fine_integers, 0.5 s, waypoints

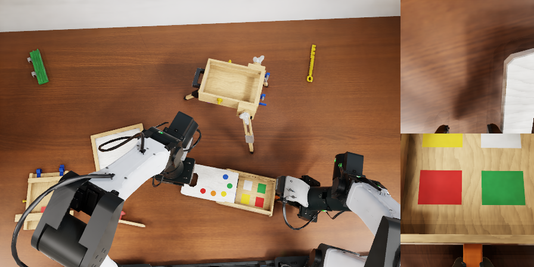R 179 -190 19, 17 63 -76, 96 -27 0, 9. L 247 81 23, -3 -9 -100, -24 -96 10, 21. Camera 27 32 896, 37 -2 -93, -5 -100 0
17911,-19043,1886,-20738,-15789,-7646,861,24744,8138,2287,30243,-3775,-267,2077

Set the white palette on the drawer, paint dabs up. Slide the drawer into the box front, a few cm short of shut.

17913,-18768,1895,-20648,-15794,-7544,0,24861,6331,2487,30026,-3854,-142,2164
